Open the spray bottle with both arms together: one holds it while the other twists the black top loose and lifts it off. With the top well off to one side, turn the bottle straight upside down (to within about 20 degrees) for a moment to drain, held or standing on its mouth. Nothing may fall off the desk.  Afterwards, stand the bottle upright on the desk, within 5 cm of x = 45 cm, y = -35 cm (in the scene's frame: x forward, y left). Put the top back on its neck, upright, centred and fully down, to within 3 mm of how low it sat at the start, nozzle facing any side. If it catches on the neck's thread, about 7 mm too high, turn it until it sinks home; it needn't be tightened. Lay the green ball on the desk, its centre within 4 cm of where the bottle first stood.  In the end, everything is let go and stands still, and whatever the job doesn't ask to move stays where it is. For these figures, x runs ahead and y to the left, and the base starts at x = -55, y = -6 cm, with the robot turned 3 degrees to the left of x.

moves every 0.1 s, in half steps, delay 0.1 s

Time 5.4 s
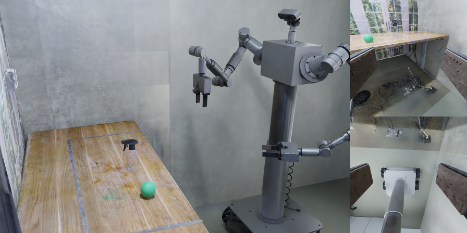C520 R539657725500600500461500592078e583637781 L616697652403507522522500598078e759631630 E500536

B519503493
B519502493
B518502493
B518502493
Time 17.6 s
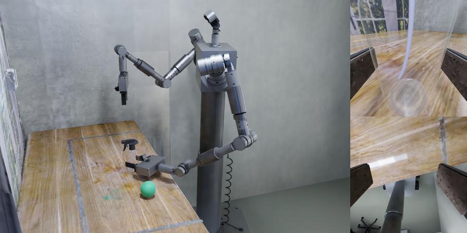C520 R425657735500600500494500600078e485637773 L443714656416508553553499585076e574654585 E500536

L500500500500500500484
L500500500500500500484
L500498500500500500484
L500500500500500500484
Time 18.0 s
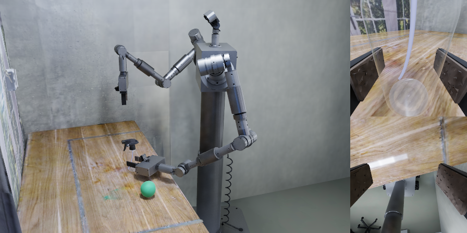C520 R425657735500600500494500600078e485637773 L443714656416508553553499585060e574654585 E500536

L500500500500500500484
L500500500500500500492
L500500500500500500492
R500500500 L500494502500500500492
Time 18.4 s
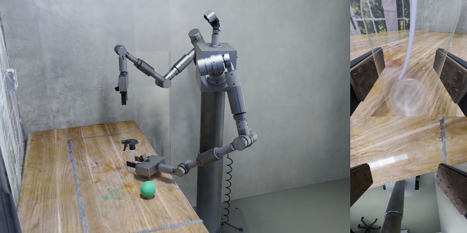C520 R425657735500600500494500600078e485637773 L443714656416508553553499585059e574654585 E500536

R498502500 L500488502
R498504498 L495482516500504500490
R498506498 L491478532
R496508500 L482480561500510500490
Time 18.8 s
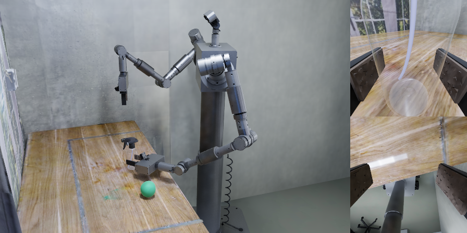C520 R425658735500600501494499600078e485637773 L442712657416509554554499584059e574655585 E500536

R496508500 L475484585500514500490
R496510498e494502512 L468488605500516500490
R494510498e493502514 L465492617502518500490
R494510500 L465494621502520502490
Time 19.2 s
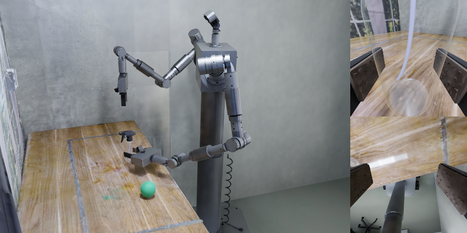C520 R424659735500600500494500600078e485637774 L437709676422509562562499578059e565658588 E500536

R496512498 L463492621500520502490
R496512498 L463492623500518500490
R494510498500498500500 L463492623500518502490
R494510498 L465492623500520502490
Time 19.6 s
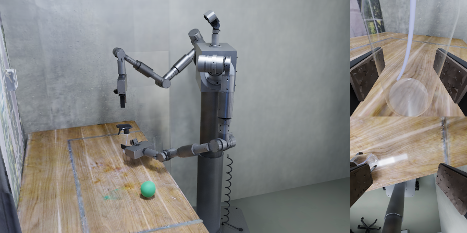C520 R423661735500600501494499600078e485638775 L429709701431509572572499569059e547662596 E500536

R496510498 L465490621500520500490
R496510498 L468494611500516502490
R496510500 L470496601502512502490
R496510500 L477500577502508500490
